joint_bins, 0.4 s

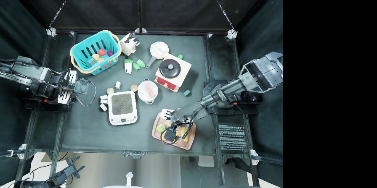R joints 25 4 34 0 52 -42, -133 -190 32, 1 -2 -100, -37 -93 1, 45. L joints -10 -42 50 0 66 -2, -32 282 151, -4 -25 -97, 99 -16 0, 63. Camera -234 -28 876, 27 2 -96, 2 -100 -1

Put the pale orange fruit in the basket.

105 109 98 130 165 122 0 128 128 128 128 128 128 255
